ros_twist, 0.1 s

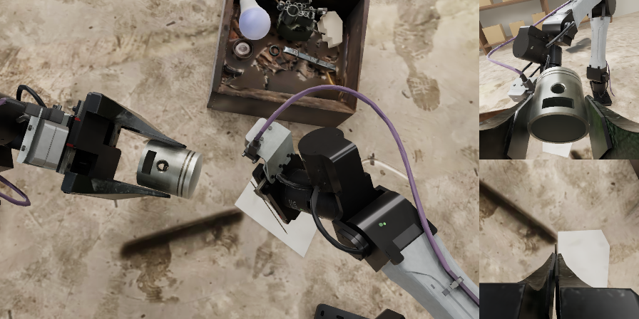R 171 -110 155, 15 62 -77, 93 -34 -10, 1. L 118 34 337, -2 -94 33, -98 -5 -19, 57. Camera 11 3 866, 27 -9 -96, 30 -94 17

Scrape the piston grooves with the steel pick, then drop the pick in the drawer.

right_twist: {linear: {x: -0.040, y: 0.021, z: 0.078}, angular: {x: 0.60, y: -0.22, z: 0.22}}
right_gripper: {position: 0.000}
left_twist: {linear: {x: 0.000, y: 0.000, z: 0.000}, angular: {x: 0.00, y: 0.00, z: 0.00}}
left_gripper: {position: 0.015}
